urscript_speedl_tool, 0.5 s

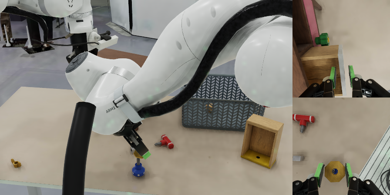R -11 582 786, 45 86 23, 44 1 -90, 42. L -206 456 1037, 0 100 1, -49 1 -87, 26. Camera 671, 0 46 89, 100 0 0

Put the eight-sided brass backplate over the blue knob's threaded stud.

speedl(in_tool([-0.016, -0.007, 0.006, 0.00, 0.00, 0.00]), a=5) # right
rq_move(251) # right
speedl(in_tool([0.000, 0.000, 0.001, 0.00, 0.00, 0.00]), a=5) # left
rq_move(173) # left
